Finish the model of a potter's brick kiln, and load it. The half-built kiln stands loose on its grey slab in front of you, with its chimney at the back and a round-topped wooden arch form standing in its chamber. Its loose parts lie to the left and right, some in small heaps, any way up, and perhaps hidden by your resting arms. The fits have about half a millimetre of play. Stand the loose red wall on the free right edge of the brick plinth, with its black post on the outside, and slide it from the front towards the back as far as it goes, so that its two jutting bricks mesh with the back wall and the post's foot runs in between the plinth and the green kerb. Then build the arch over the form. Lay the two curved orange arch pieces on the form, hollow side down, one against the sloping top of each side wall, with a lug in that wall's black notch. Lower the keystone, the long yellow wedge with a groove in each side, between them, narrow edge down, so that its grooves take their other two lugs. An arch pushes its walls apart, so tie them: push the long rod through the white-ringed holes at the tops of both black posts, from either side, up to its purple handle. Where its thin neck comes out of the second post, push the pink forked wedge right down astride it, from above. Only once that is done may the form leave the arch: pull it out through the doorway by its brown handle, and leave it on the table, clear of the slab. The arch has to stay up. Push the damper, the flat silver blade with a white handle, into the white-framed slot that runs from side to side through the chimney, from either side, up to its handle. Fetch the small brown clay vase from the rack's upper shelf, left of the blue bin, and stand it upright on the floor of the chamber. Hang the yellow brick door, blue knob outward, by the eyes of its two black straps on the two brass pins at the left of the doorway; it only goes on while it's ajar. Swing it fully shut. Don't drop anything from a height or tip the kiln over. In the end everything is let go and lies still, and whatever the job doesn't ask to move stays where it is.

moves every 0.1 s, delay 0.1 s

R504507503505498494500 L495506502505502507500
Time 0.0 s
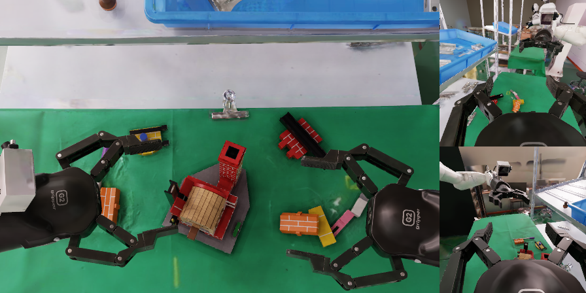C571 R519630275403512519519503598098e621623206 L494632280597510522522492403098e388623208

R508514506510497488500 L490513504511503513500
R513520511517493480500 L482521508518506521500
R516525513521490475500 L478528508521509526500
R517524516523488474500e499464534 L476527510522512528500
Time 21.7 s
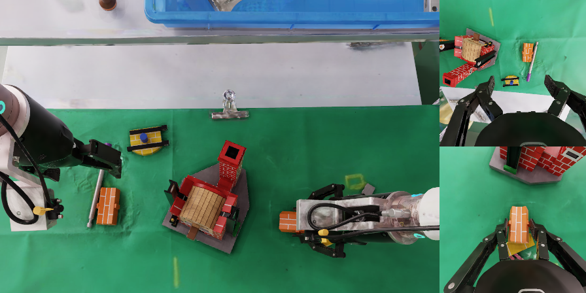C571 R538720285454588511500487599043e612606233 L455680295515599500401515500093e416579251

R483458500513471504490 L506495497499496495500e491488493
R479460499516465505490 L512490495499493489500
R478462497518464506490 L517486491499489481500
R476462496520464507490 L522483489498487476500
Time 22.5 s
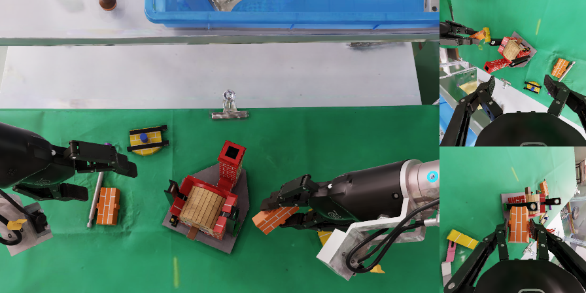C571 R522691283436576501429439535043e610603236 L468669288558581503421557476092e397585237

R475471496525467509490 L523481490493490473500
R474472496526467509490 L522481490492492473500
R475474496527468510490 L526484489492494473500
R475475495527468510490 L532485490492496473500
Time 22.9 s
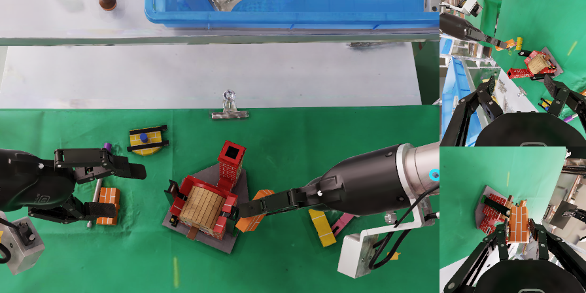C571 R512678282427568495438430464043e605605240 L479661283586550505455581461092e392599230

R475477495528471511490 L539496492493499480500
R474477495529471512490 L544504496495502487500
R480482496523477510490 L538506500497503493500
R483486496517483507490 L528506501498503496500
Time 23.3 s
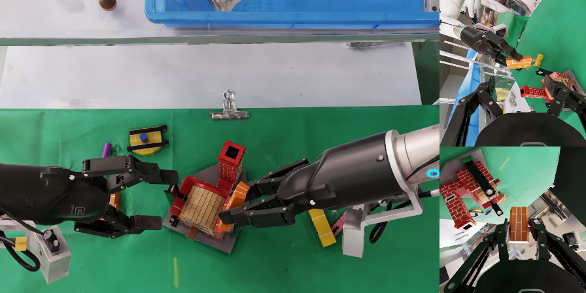C571 R504670281420560490472448419043e600606244 L494661280595532500472585455092e397610233

R490491497509491504490 L515503501
R496496499502498501490 L506502501
hold
Le498495500
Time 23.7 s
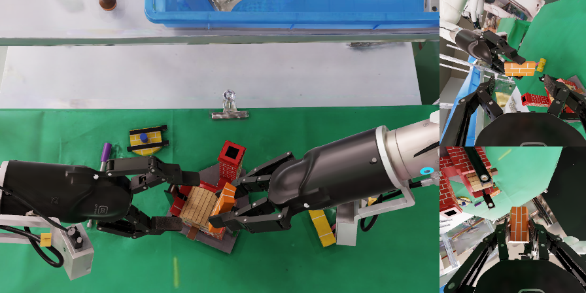C571 R501668280419558488480454414043e597606245 L498662280595530498472585455092e401612236

Le498495500
L500500503
hold
hold
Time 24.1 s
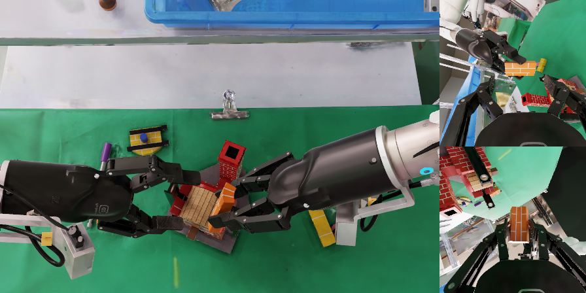C571 R501668280419558488480454414043e598606245 L498662281595530499473585455092e401612236

hold
hold
hold
hold
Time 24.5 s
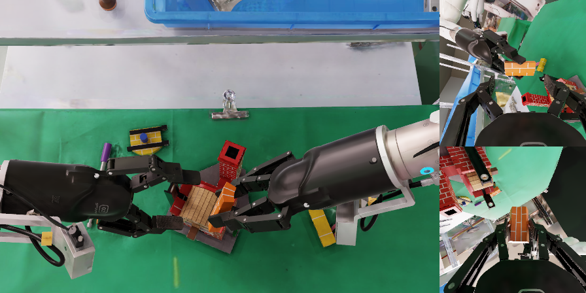C571 R501667280419558488479454414043e598606245 L498662281595530499472585455092e401611236

L506502498500500501500
L512504497499501501500
L510505497
L510505498
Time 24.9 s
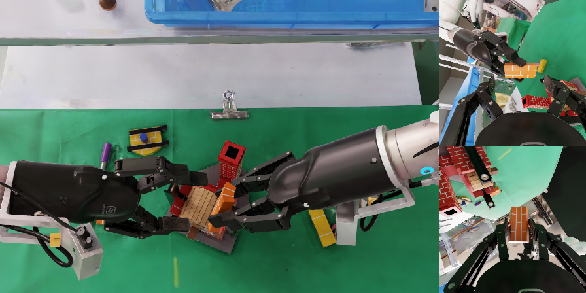C571 R501667280419558488479454414043e598606245 L501662280595531498472585455092e400611236

L509505498
L508505498
L504504498
L504504498
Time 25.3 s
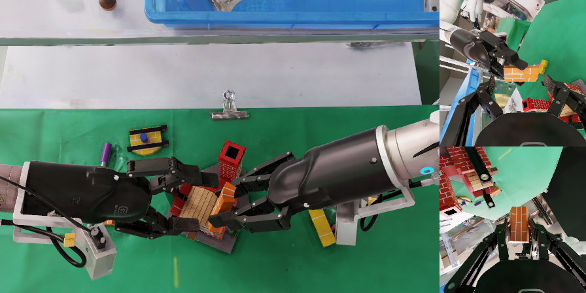C571 R501667280419558488479454414043e598606245 L504663280595531498472585455092e401612236

L506504498
L508505498
L506504498
L503503498
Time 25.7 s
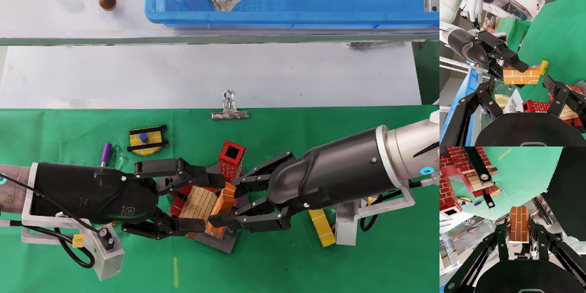C571 R501667280419558488479454414043e598606245 L506664280595531498472585455092e401612236

L501503498
L500503498
L500503498e500496501
L500502499e500496501
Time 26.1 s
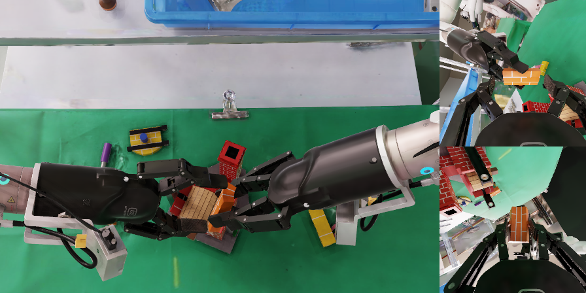C571 R501667280419558488479454414043e598606245 L507665279595531497471584455092e401612236

hold
hold
hold
hold
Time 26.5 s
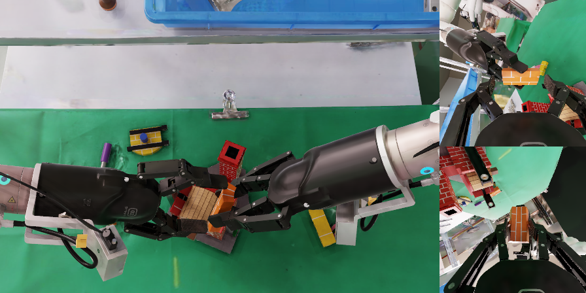C571 R501667280419558488479454414043e598606245 L507665280595531498471584455092e401612236

hold
L500499500500500501462
L500500500500500501462
L500500500501500500471
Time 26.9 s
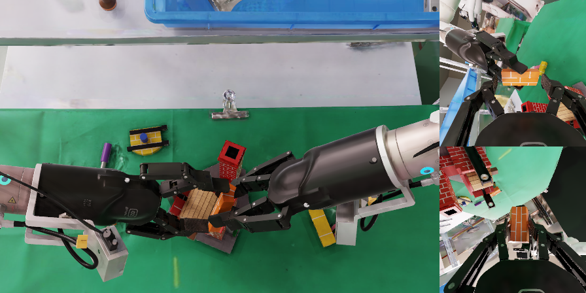C571 R501667280419558488479454414043e598606245 L507665279595532497471584454076e401611236

L500500500500500500487
L500500500500500500487
L500500500500500500487
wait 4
R500500500500500500526
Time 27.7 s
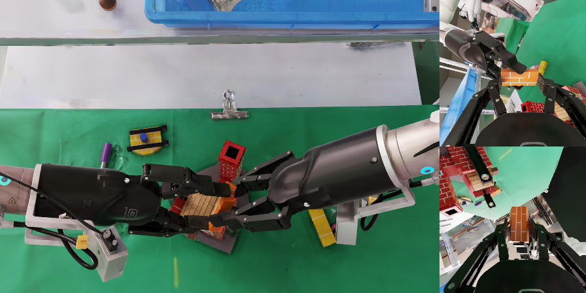C571 R501668280419558488479454414043e598606245 L507665279595532497471584455068e401611236

R500500500500500500526
R500500500500500500520
R500501500500500500505
hold
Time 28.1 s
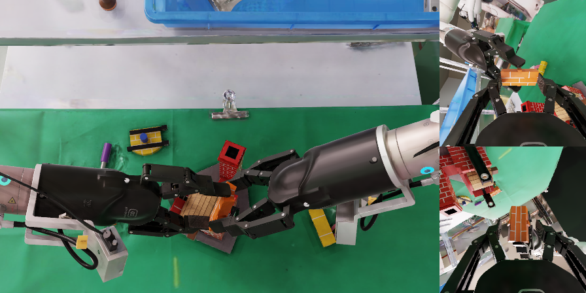C571 R501667280419558488479454414067e598606245 L507665279595532497471584455068e401611236

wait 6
R508494501
R516489502
R529482505498502499500
R538479507496504497500
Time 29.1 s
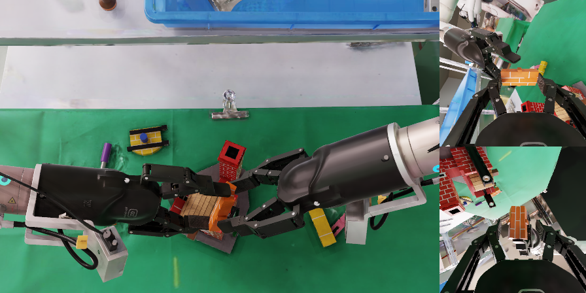C571 R506665280419558488479453414067e599604245 L507665279595532497471584455068e401611236

R544493508487515490500 L498505502496499506490
R546506508478524484500 L496510504491499511490
R547517508477528483500 L493514507488497518490
R544520507478529483500e518477488 L492521507484495523490
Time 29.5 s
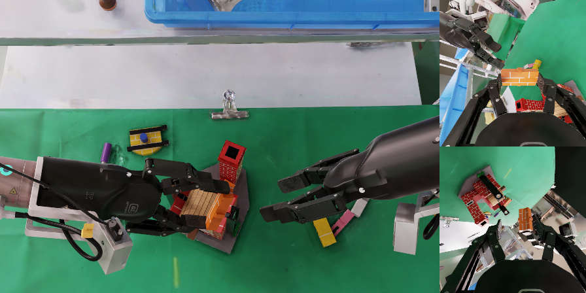C571 R522665282427568491452439437067e603596243 L505668281591542496463575445068e401605239

R542521507480530484500e518477487 L490521509486494525490
R541517509481532484500 L490523509487492526490
R541517509482533485500 L491522508488491526490
R543520508483534485500 L490523508489491526490
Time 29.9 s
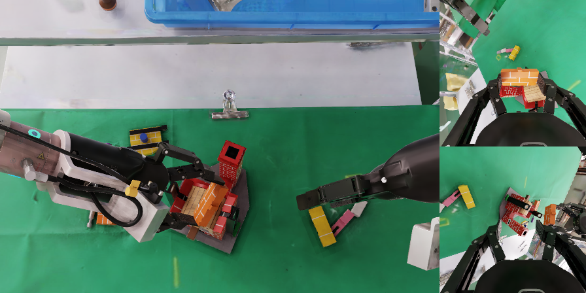C571 R541675284444583497417444496067e610588239 L501678285568573493450540423068e411588248

R535516507488528488500 L490524508489491526490
R527512506492521491500 L489524509489490526490
R515506504496511496500 L489525508491488526490
R506501502 L489526508494487527490
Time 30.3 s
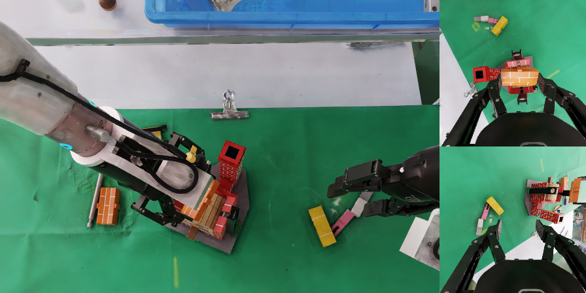C571 R551680286454589501415456529067e612585237 L497686288543589489454512412068e428579256

Re501493499 L490526506497493518490
Re501492499 L493524504499498508490e521517505
R500497502 L490522501499499503490e502518502
R500498502 L494516500
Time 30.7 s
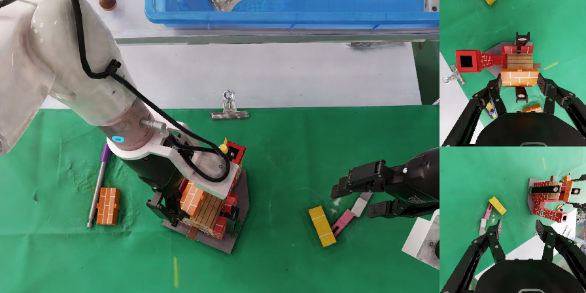C571 R551680286455589501415456530067e612583236 L493697290525596489462499407068e445580260

L498507501
L499503501
hold
hold
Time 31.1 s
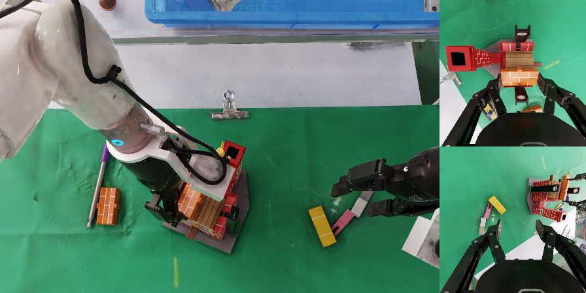C571 R552681286455589501415457530067e612583236 L493699291525596489462499407068e445582260

hold
hold
hold
L498502501
L496504502
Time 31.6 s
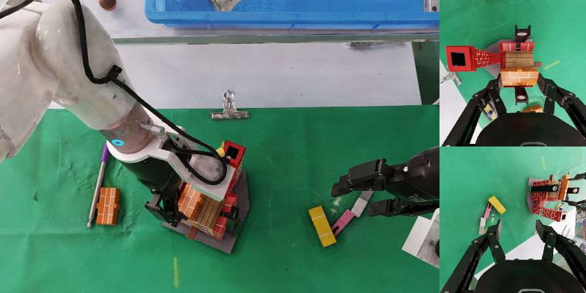C571 R552681286455589501415457530067e612583236 L493699291525596489462499408068e445583260

L497504501
L498502499
L499501499
L499502499
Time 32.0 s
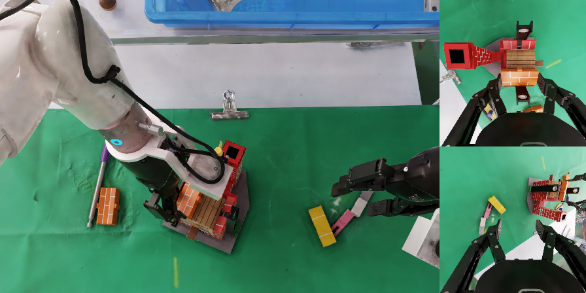C571 R552681286455589501415457530067e612583236 L492700291525596489462499407068e445584260

L499503499
L499504500
L498505500e495505500
L498506500e494506500
L499504500
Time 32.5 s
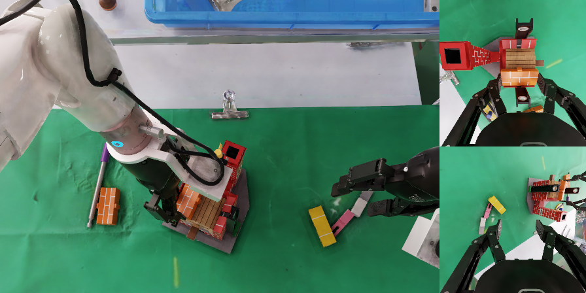C571 R552681286455589501415457530067e612583236 L492702291525596489462499408068e445585260

hold
hold
hold
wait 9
L499501500501500501514
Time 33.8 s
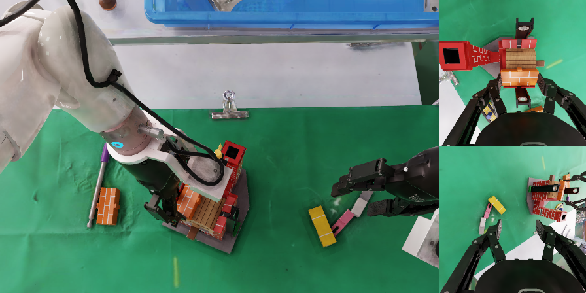C571 R552681286455589501415457530067e612583236 L492702291525596489462499408068e444586260

L499501500501500501513
L498500500501500500510
L499499501
hold
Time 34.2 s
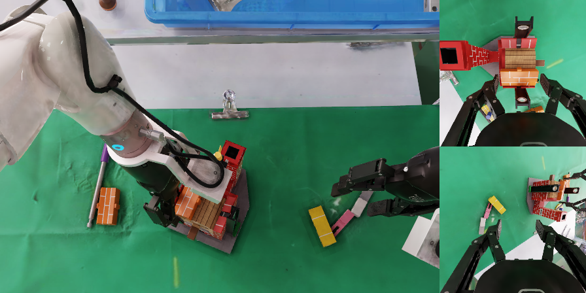C571 R552681286455589501415457530067e612583236 L492703291525596490462500407080e443585260

hold
hold
hold
hold
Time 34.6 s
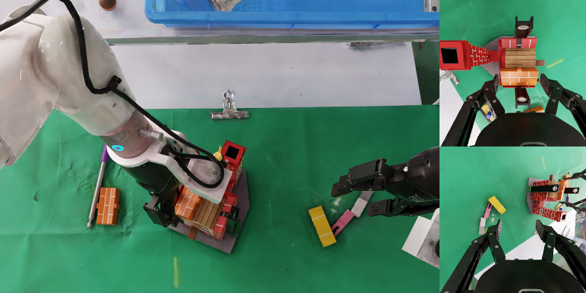C571 R552681286455589501415457530067e612583236 L492703291524596490462500407080e443585260

hold
hold
hold
L498493501500500500512
L497485501499500500512
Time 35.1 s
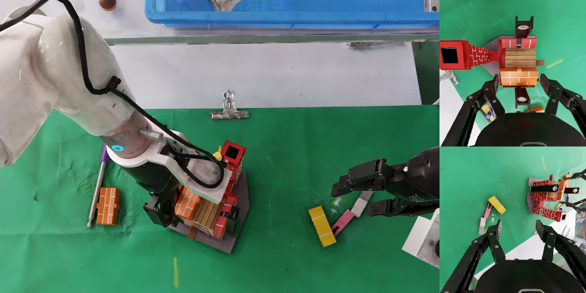C571 R552681286455589501415457530067e612583236 L492702291524596490462500407083e443584260

L496476502499500500509
L497470502
L482483502500496499500
L466500501499492499500
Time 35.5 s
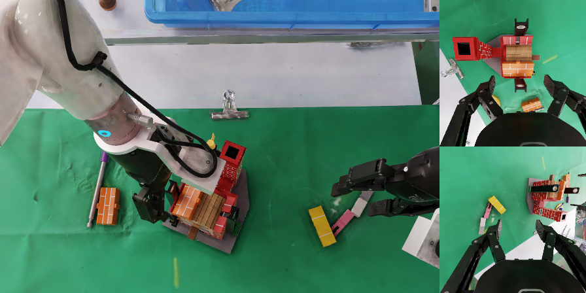C571 R552681286455589501415457530067e612583236 L488693292525596490464499407092e439581259

L450520500498488500500
L446532499499485501500
L444537497500484501500
L444536498501485500500
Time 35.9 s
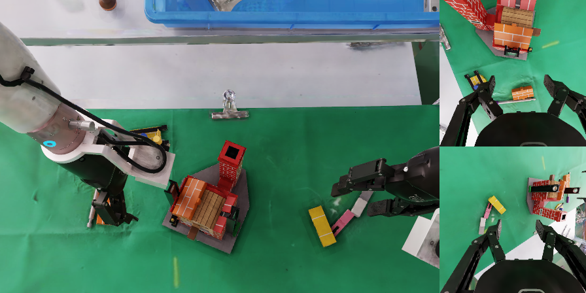C571 R552681286455589501415457530067e612583236 L467703293526597494483498401092e424584255

L454530499501487500500e463519482
L464524498501489501500
L485511500501495500500
L496503500
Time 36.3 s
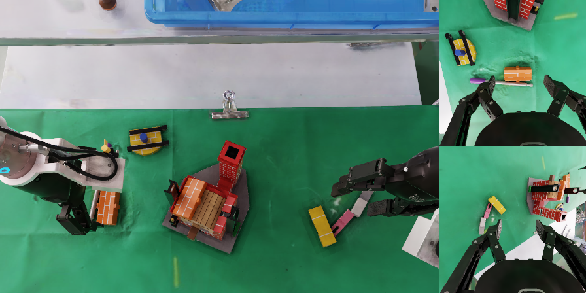C571 R552681286455589501415457530067e612583236 L452712293525597499497500400092e413589250

hold
L502501499
L502501499
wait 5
L503510500
L506518500
L506518500
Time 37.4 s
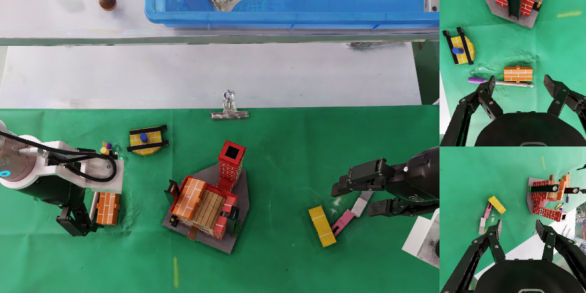C571 R552681286455589501415457530067e612583236 L453715293526597499497500400092e412590250

L504514502
L502511502
L502510501
L501507501
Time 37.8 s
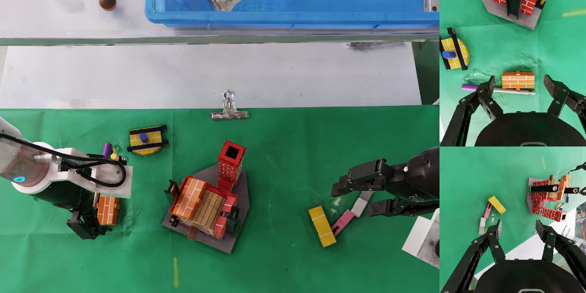C571 R552681286455589501415457530067e612583236 L455721293526597499497500400092e414594251

L501507501
L500507501
L501507501
L501507501
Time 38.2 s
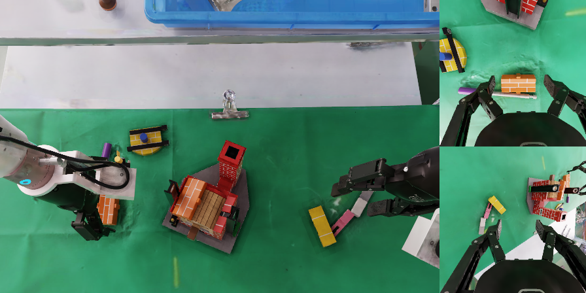C571 R552681286455589501415457530067e612583236 L456724293526597499497500400092e415596251

L500505501
L499502501
L498500502
hold
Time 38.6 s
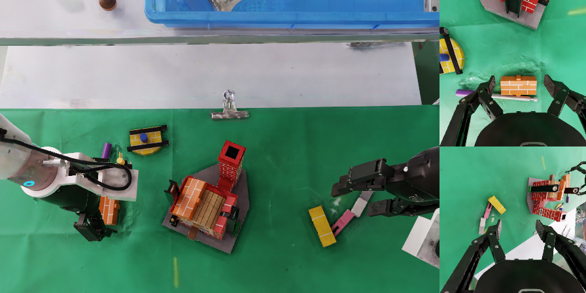C571 R552681286455589501415457530067e612583236 L456725293526597499497500400092e416597251

hold
hold
L499500500500500500462
L499500500500500500462
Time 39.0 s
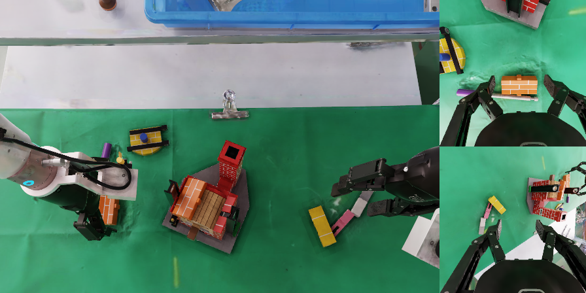C571 R552681286455589501415457530067e612583236 L456725293526597499497500400083e416597251

L499500500500500500472
L500500500500500500487
L500500500500500500487
L500500500500500500487
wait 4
R497499500496508503525 L500494500
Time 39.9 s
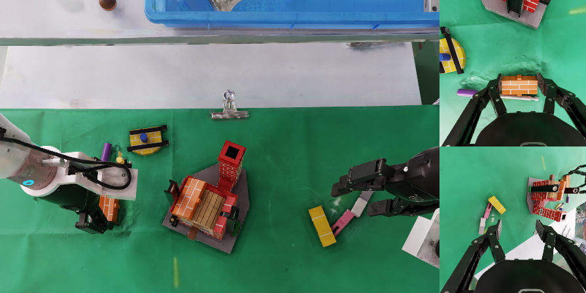C571 R552681286455589501415457530067e612583236 L456725293526597499497500400068e416597251

R494497500492516506525 L500488500
R491497499486526510518 L503473500502503496490
R488496498482532513505 L506463499504506492490
R488496498479534515500 L513453498509511485490
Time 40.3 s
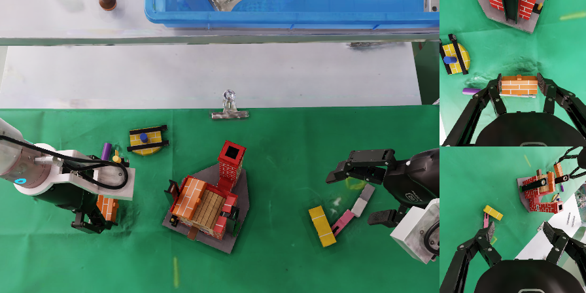C571 R548679286446584502433455559092e614585234 L457718292529596500494502400068e412594249

R488496498478533515500 L521449497513515479490
R488497498477532515500 L525452495515515477490
R488496497476530516500 L530458493516515478490
R490497497474529516500 L535462490517515479490
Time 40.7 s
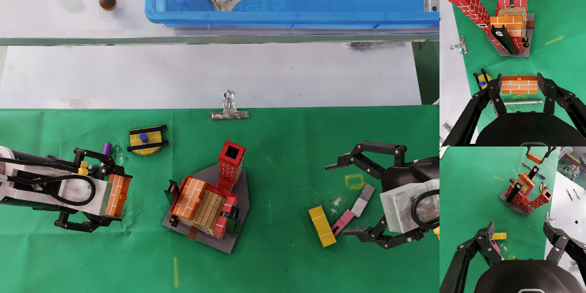C571 R542676286430572506478471593092e618590229 L466699291555583508474526407068e397594237

R490498497472528516500 L537464490517515479490
R488498497471526516500 L539466490518514479490
R488498496471525517500 L540466491519513479490
R488497495470524518500 L540467490521512479490
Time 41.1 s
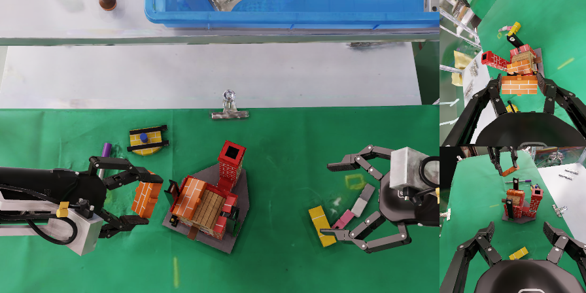C571 R536673285417555512524516596092e620598226 L484683286582557511467562429068e391605227

R490498496469523518500 L540468491522510479490
R489498496468520518500 L541468490522507479490
R488498495467519519500 L541467490523505479490
R485498495466517519500 L534473492519503483490e513538489
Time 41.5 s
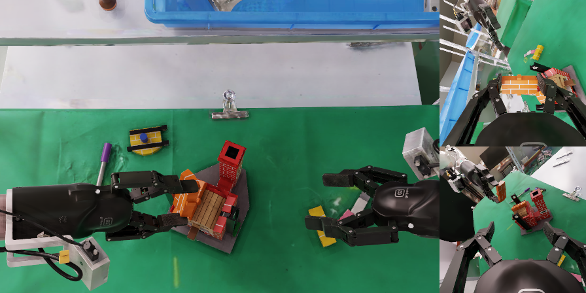C571 R533671286409538518540564566092e620606223 L500670282596526515482590461068e393618222

R486498494466515520500 L527479494513501486490e514532492
R485497495467513521500 L514489497507500493490
R483498494466512521500 L505496499
R480497495466510522500 L500497502
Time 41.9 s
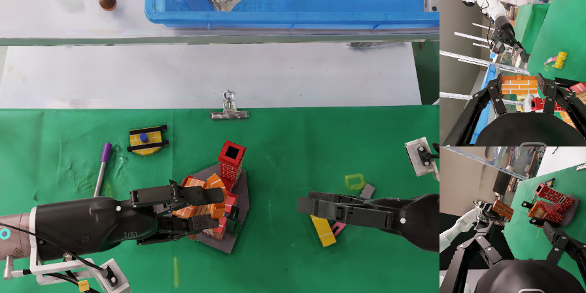C571 R528670285405521524525595518092e616616222 L506665280598513516492596472068e396627220

R480496497466509522500 L500498502
R469497499471506521500 L500498502
R460497501475503519500 L500498502
R461498503487499512500 L500498501
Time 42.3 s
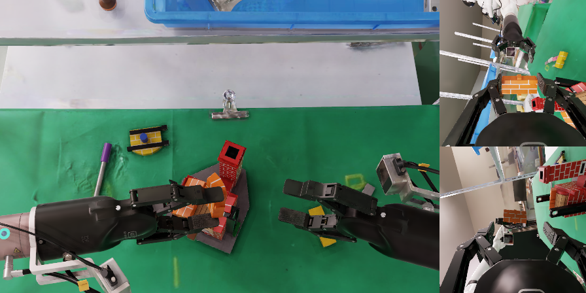C571 R517668285404504528496596473092e609626223 L506665280598513516492596472068e396627219

R467498504498497505500
R481497503e489509504
R492497501e497504499
R499503499
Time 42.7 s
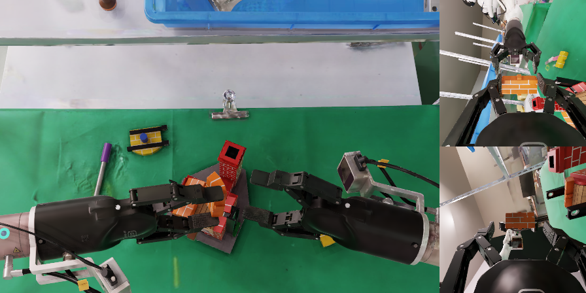C571 R509667287403500526492596472092e603632226 L506665280598513516492596472068e396626219

R499503499
hold
hold
hold
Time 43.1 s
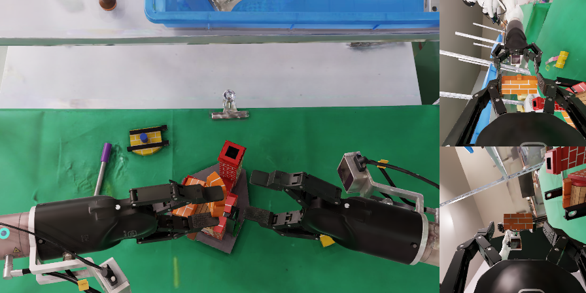C571 R509668287403500526493596471092e603632225 L506665280598513516492596472068e396626219

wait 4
R492500502
R485500504500499501500
R486500504e490504505
R487499504
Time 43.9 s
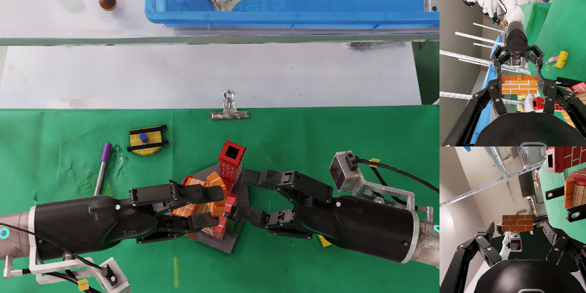C571 R506668287403500525492595471092e602633226 L506665280598513516492596472068e396626219

R489499503
R490500503
R494499503
R496500503
